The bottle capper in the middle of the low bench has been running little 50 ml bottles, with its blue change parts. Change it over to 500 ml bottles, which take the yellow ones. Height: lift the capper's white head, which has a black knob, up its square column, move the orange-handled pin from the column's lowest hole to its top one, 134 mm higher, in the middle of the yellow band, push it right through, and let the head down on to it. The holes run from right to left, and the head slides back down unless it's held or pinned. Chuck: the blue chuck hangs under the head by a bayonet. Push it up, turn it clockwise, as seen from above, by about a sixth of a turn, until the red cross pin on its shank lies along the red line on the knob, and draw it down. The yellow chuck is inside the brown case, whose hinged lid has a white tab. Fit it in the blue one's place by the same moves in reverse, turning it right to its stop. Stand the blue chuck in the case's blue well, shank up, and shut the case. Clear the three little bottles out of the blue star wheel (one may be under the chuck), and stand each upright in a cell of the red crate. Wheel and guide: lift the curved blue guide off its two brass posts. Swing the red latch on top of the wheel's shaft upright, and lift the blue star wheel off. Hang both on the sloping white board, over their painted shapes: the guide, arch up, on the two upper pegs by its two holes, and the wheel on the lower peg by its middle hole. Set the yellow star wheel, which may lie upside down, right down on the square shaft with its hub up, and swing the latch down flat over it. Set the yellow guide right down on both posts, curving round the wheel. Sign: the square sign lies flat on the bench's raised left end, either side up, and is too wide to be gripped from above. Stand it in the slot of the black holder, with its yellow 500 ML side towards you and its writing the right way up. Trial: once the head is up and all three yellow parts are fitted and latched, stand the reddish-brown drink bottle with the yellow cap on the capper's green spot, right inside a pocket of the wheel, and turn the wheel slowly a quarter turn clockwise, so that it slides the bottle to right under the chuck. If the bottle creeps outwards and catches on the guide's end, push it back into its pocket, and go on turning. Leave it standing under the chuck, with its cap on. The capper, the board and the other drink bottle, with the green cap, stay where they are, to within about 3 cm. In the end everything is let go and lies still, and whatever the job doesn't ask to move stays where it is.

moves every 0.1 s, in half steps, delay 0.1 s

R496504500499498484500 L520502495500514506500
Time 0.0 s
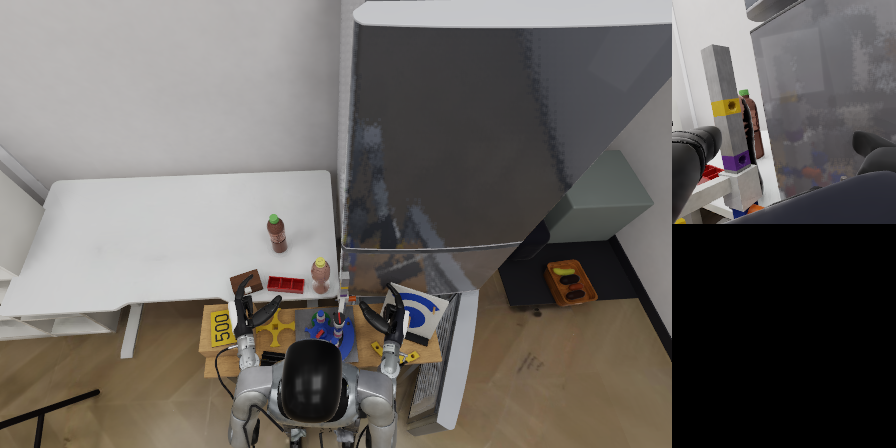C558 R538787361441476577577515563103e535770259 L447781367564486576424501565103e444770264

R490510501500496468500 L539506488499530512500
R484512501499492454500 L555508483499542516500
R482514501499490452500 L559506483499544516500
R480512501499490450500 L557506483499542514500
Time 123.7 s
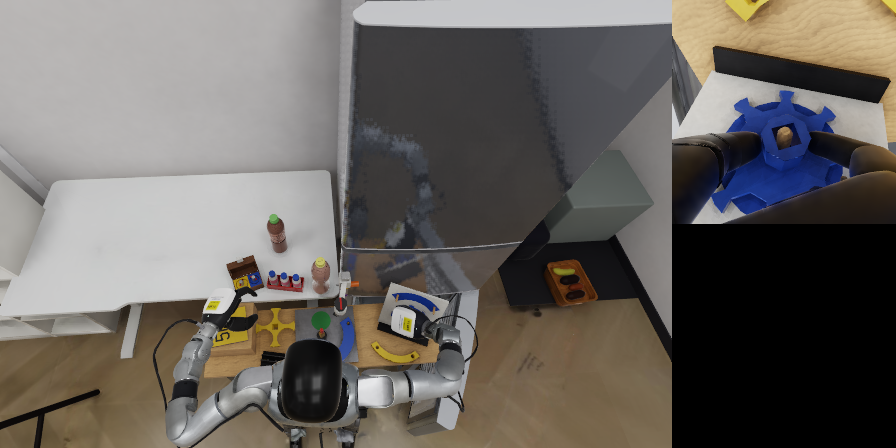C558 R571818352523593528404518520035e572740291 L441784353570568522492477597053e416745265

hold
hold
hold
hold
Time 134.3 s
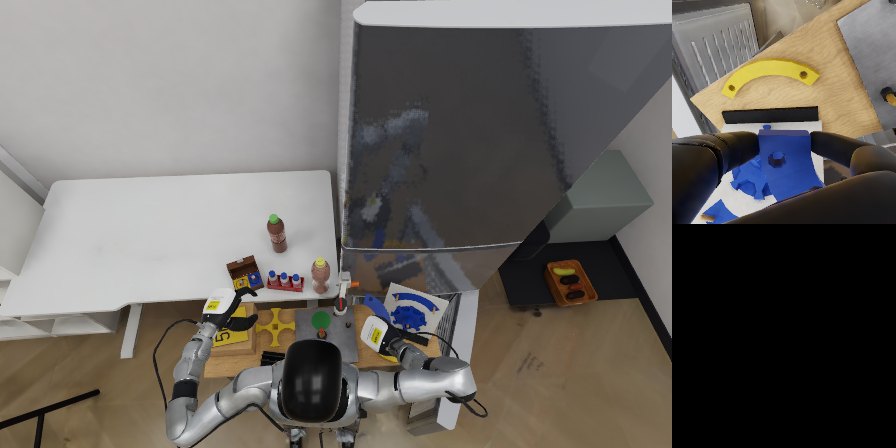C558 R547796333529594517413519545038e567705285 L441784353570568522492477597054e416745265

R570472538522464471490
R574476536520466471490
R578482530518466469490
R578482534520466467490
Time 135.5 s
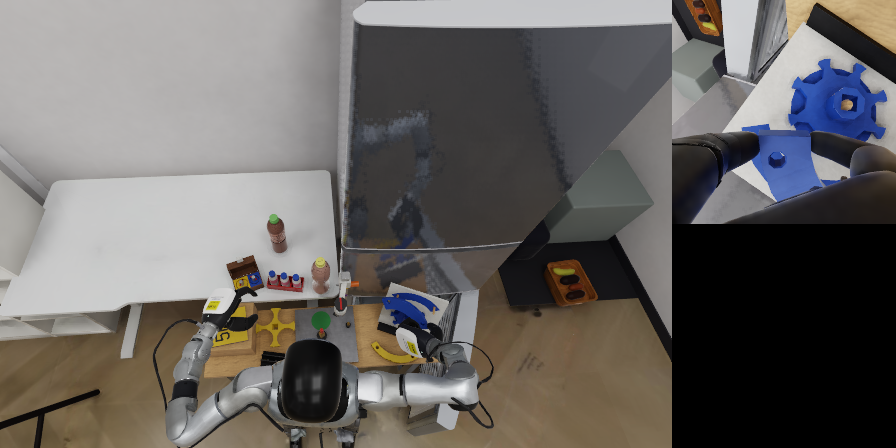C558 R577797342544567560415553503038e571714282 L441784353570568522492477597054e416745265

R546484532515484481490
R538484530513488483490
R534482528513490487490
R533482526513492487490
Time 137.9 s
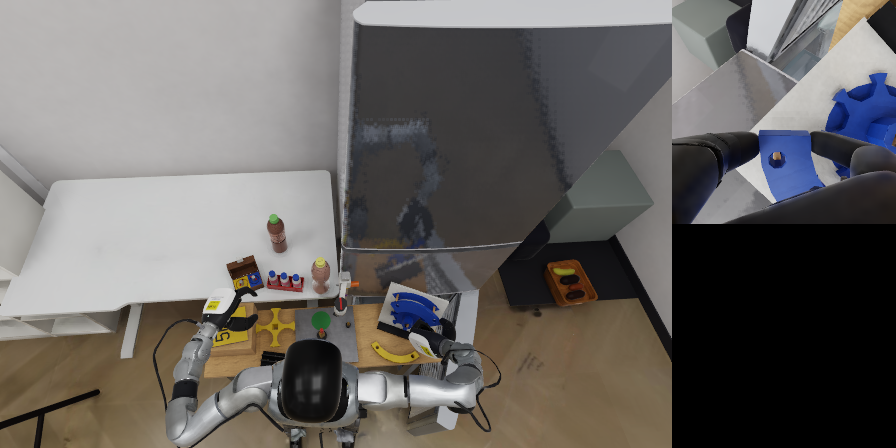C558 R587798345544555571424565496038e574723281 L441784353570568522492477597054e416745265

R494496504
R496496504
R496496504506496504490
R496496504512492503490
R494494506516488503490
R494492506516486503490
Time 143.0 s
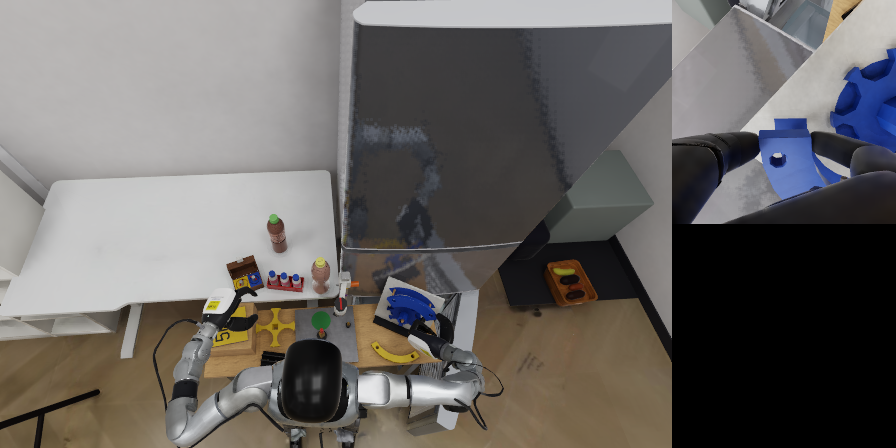C558 R583796349534540585422563501038e574732282 L441784353570568522492477597055e416745265

R486510509510502503490
R490508507508500504490
R492504504e499508512
R498500502e501500512
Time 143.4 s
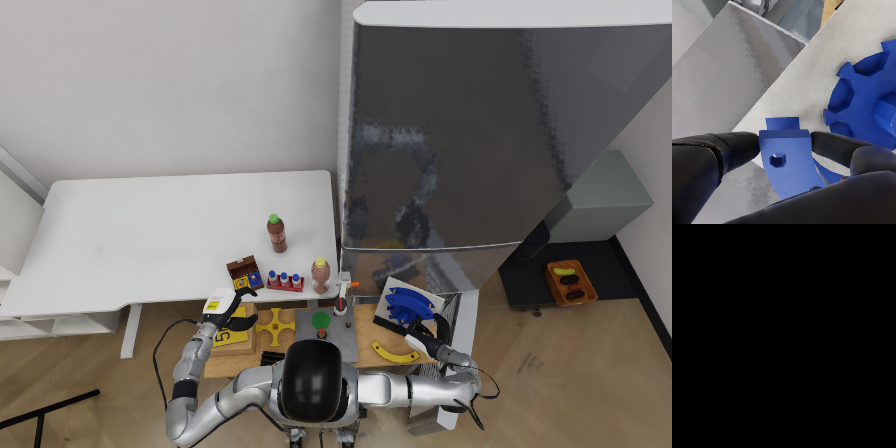C558 R582797350534537587421561505038e574734283 L441784353570568522492477597055e416745265

R500502496
R504504492
R502500500
R500498508
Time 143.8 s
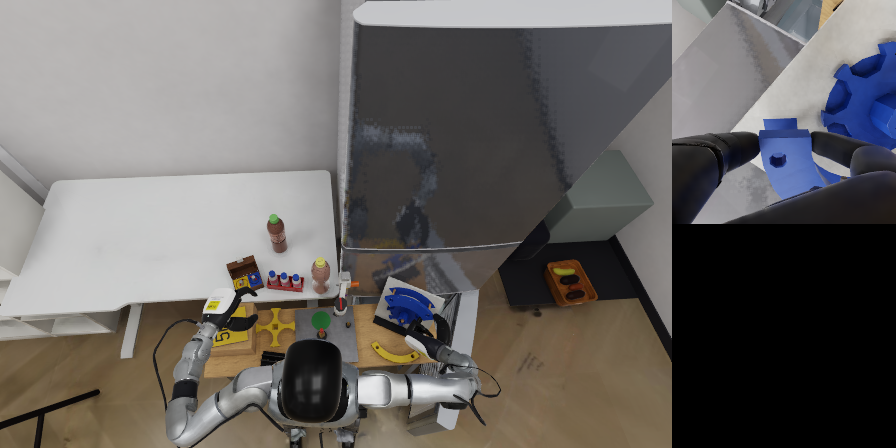C558 R582798349534537587421561504038e574735284 L441784353570568522492477597055e416745265

R501498510
R503500510
R502502508
R505502510
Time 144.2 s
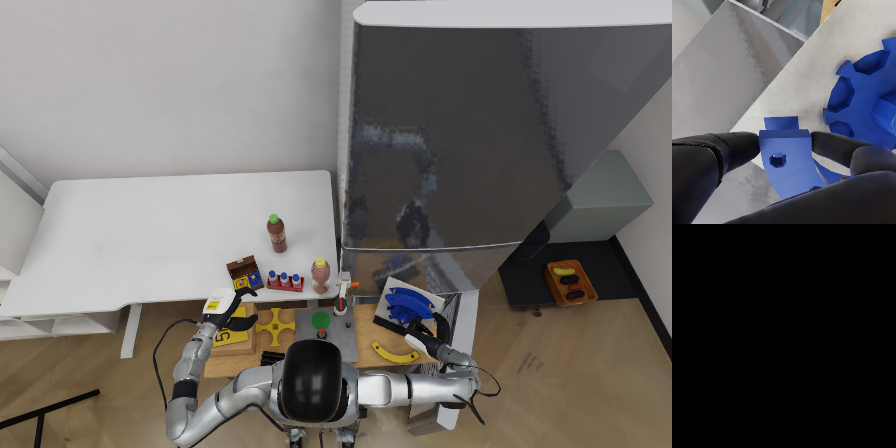C558 R582797350533536587421561505038e574735284 L441784353570568522492477597055e416745265

R505502510
R505502510
R505504510
R505504510
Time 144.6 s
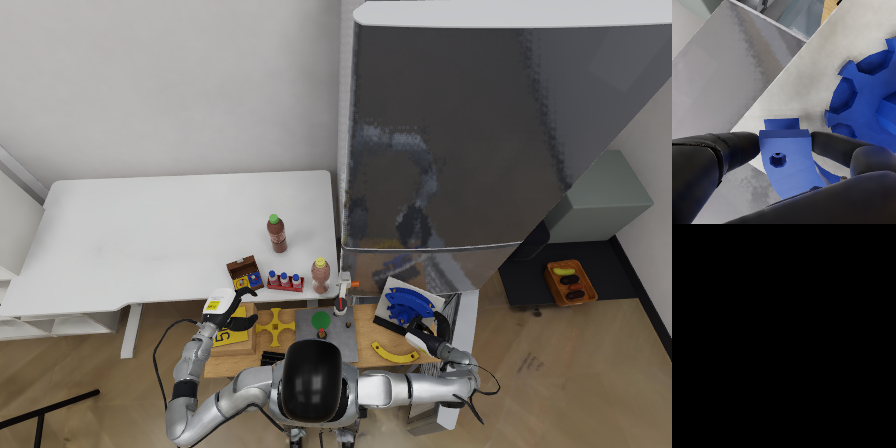C558 R582798352533537587421561505038e574737285 L441784353570568522492477597055e416745265

R505504512e499504518
R507502514e497504520
R508508508
R508506506
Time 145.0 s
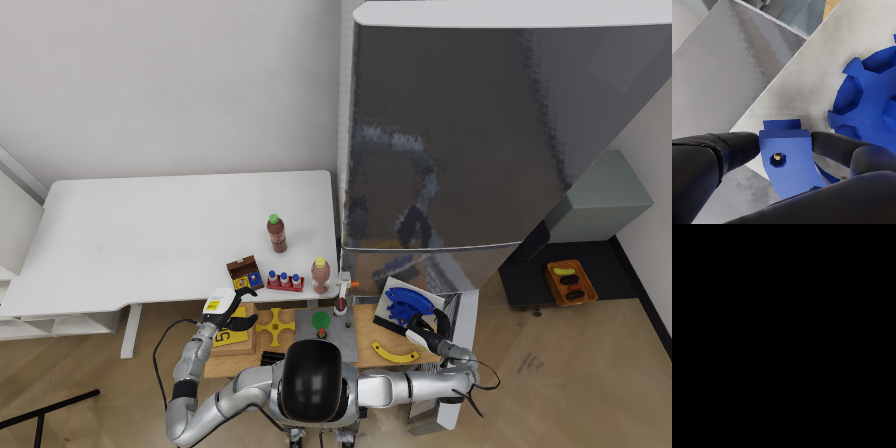C558 R583798354533536587421561505038e573738287 L441784353570568522492477597055e416745265

R508506508
R507504510
R509504514
R509502514
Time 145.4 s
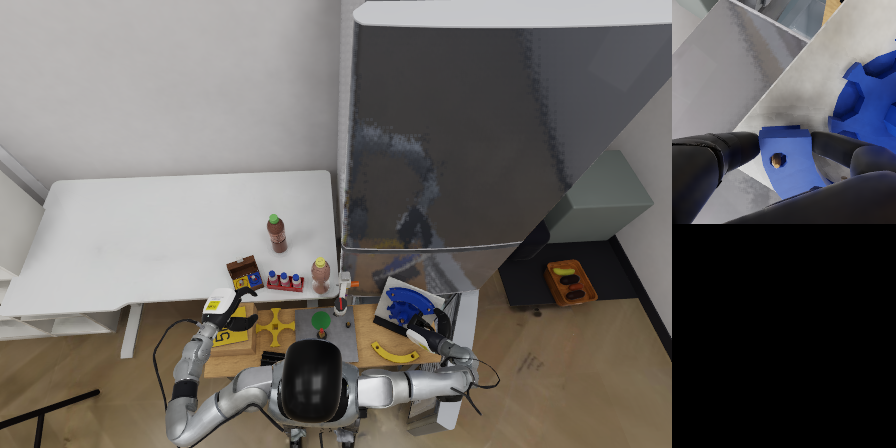C558 R584799355533537587421561504038e573740288 L441784353570568522492477597055e416745265

R507500512
R504498506
R502498504
R502498504
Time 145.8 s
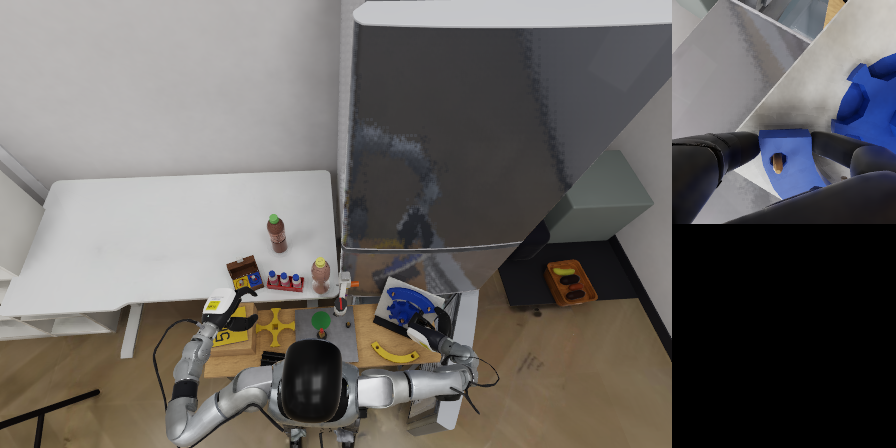C558 R584800356533537587421561505038e572741289 L441784353570568522492477597055e416745265

R502498504
hold
hold
hold
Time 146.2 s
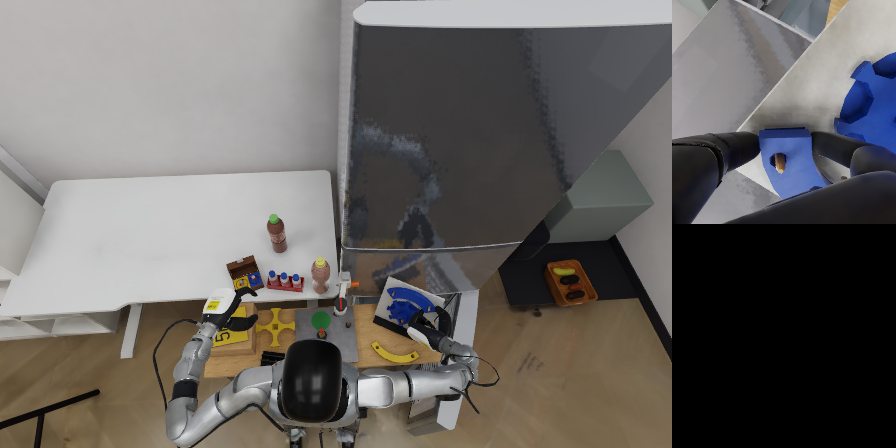C558 R584799356533536587421561505038e572741289 L441784353570568522492477597055e416745265

hold
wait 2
R500500500500502500521
R500500500500502500521
R498502500500500500517
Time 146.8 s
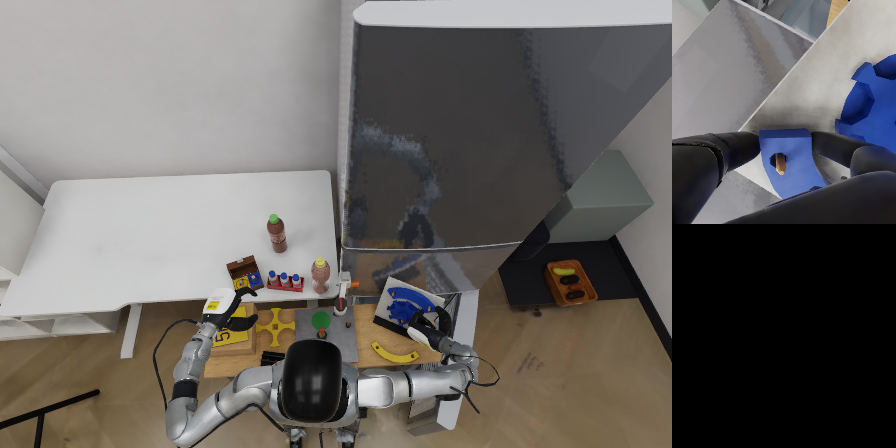C558 R585799357534536587421561506040e572741289 L441784353570568522492477597055e416745265

R498502498498498500506
R500502498498498500505
R500500498500500500505
hold
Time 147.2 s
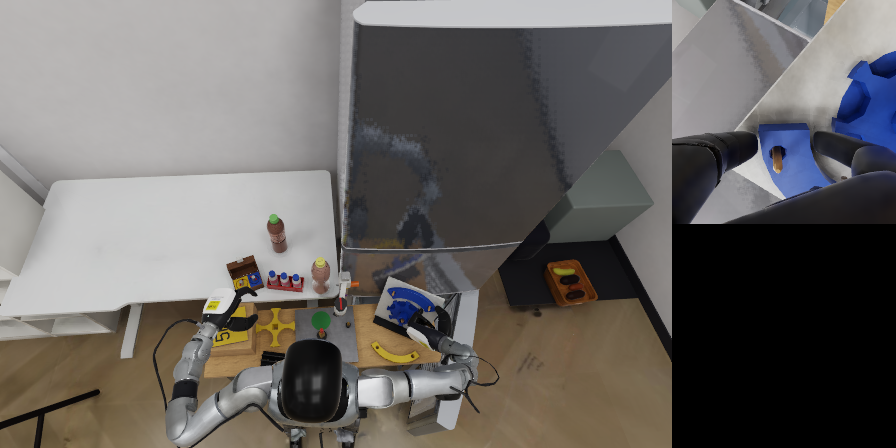C558 R584800357533537587421561505044e573741289 L441784353570568522492477597055e416745265

R491484480500504502500
R476472457
R465474444497510512500
R459480450499522522500
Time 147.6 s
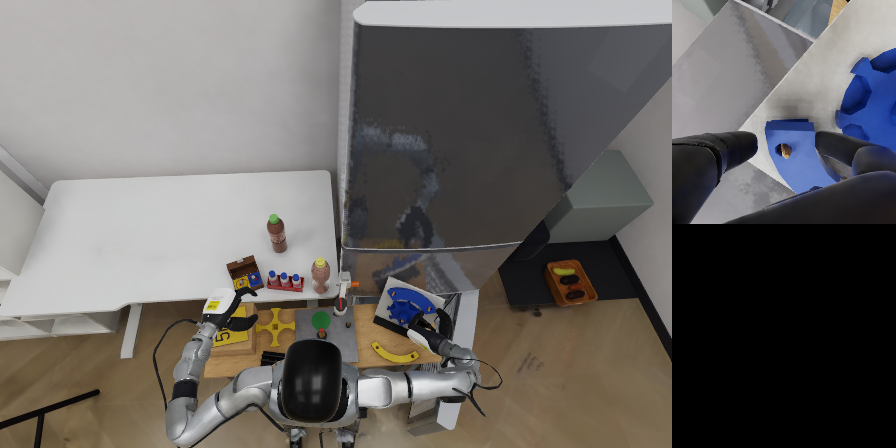C558 R584796352536537586421561507046e574735287 L441784353570568522492477597055e416745265

R462494462498530530500
R460508468496530534500
R467518476496532534500
R477518477496536532500
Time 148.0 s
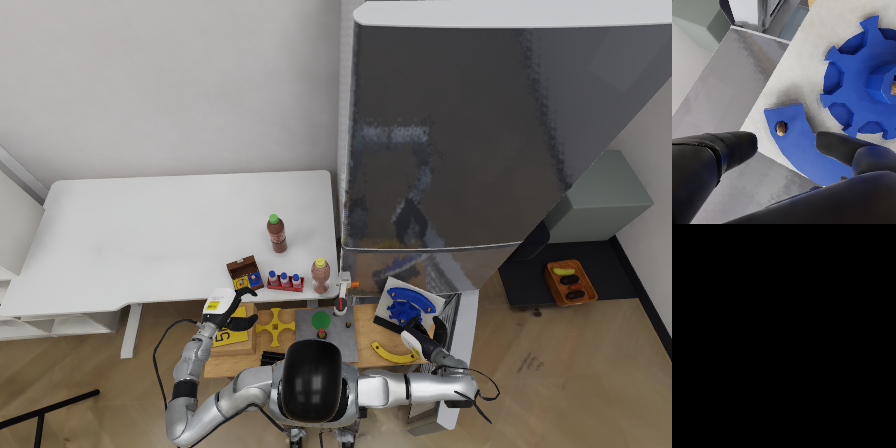C558 R579794347544543579415548521046e574727283 L441784353570568522492477597055e416745265

R479518477496536532500
R477520475496536532500
R475520477496536532500
R473520477498534534500
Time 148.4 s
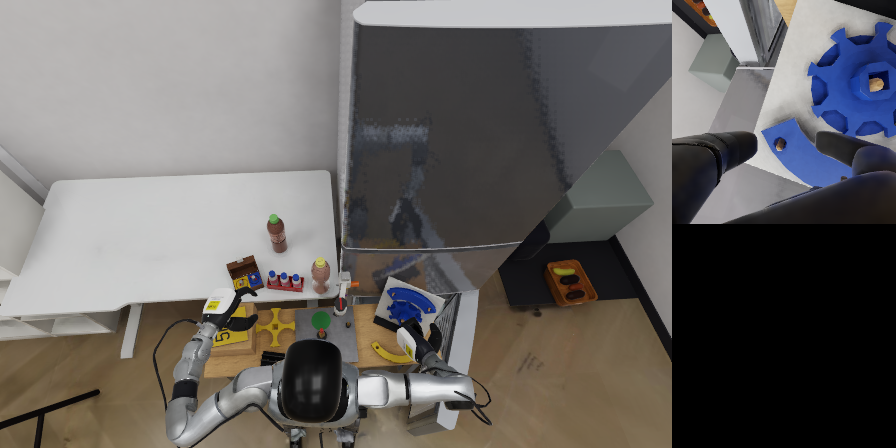C558 R579796344553552567415534540046e574727282 L441784353570568522492477597055e416745265

R471520480498534534500
R469522478498534534500
R467520480498534534500
R465522478498534536500
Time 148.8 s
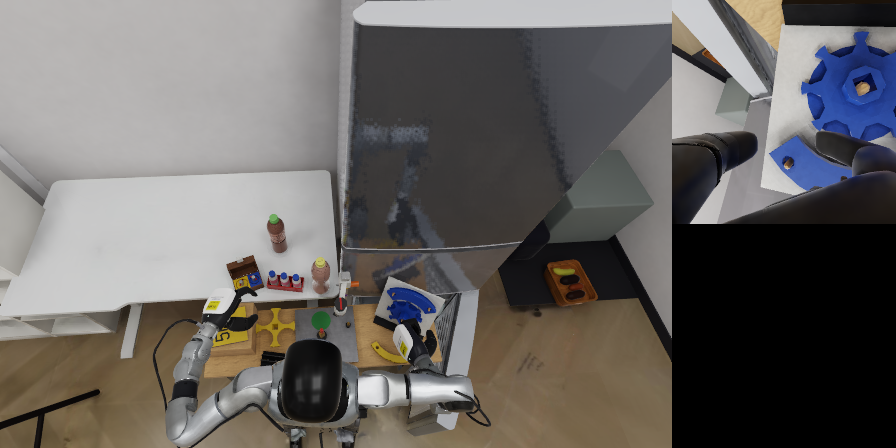C558 R577799341556562555421520558046e574729282 L441784353570568522492477597055e416745265

R467522480498534534500
R467522480498534534500
R467522480498534534500
R465522480498534536500
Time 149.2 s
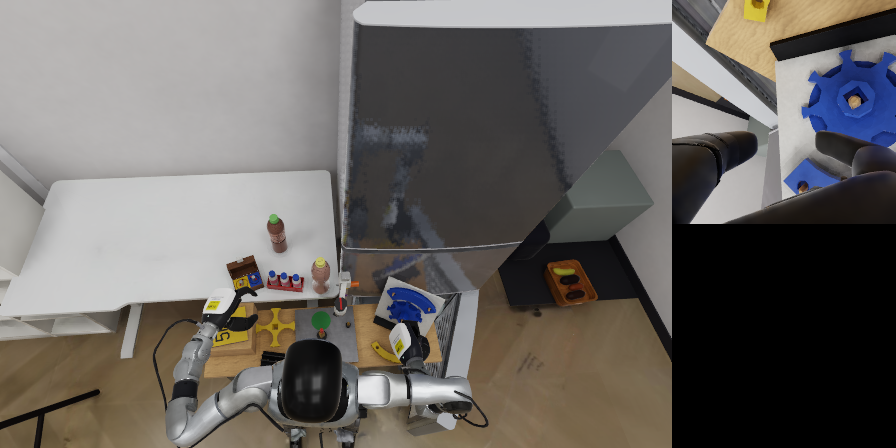C558 R575803337555573541434508575046e574733281 L441784353570568522492477597055e416745265

R465522482500534536500
R467522484500532534500
R467522484500532534500
R467520486502532534500
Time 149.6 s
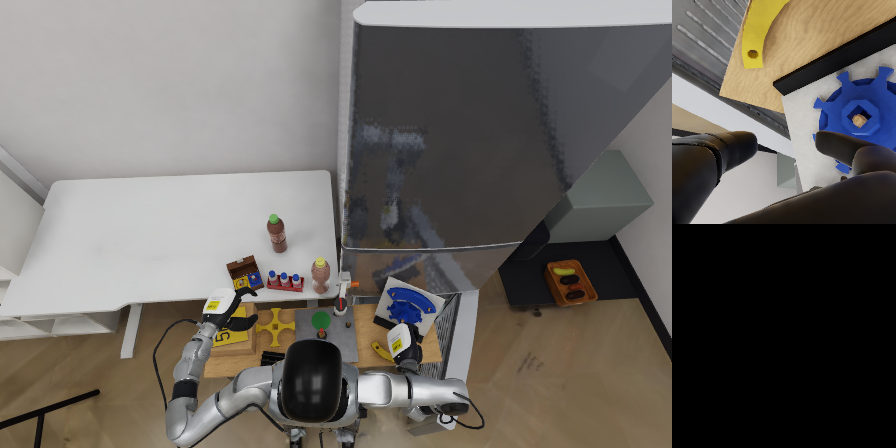C558 R573808332549583528451500587046e574737281 L441784353570568522492477597055e416745265

R463520488502534536500
R465520490502534536500
R465520490502534534500e490530472
R463520490504532534500e488532467
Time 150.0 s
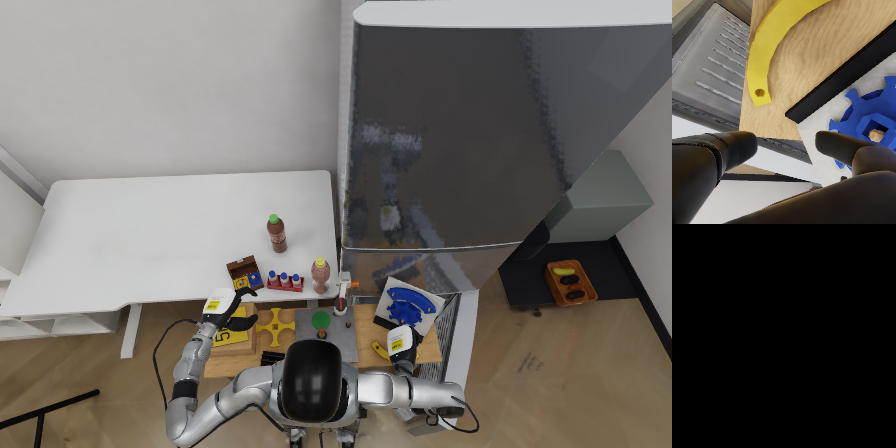C558 R571814328539591516473494596046e572742279 L441784353570568522492477597055e416745265

R462516500508532534500
R462516506508532536500
R464524500504532536500
R466526498504532534500
